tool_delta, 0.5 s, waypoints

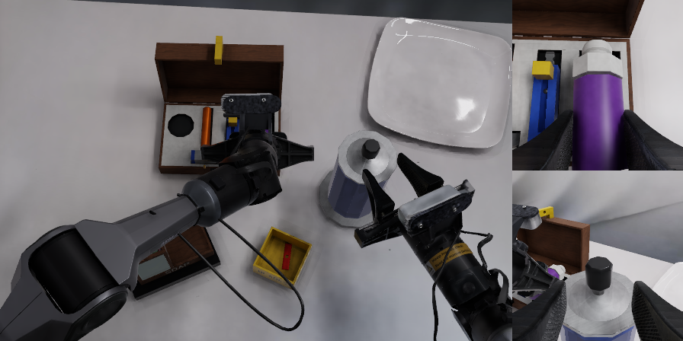R 174 786 327, -42 18 89, 91 0 42, 46. L 5 915 429, 4 81 58, 100 -4 -2, 34. Camera 985, 0 92 39, 100 0 0

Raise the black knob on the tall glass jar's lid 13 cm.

R500500500500500500499 L503503511501507505466
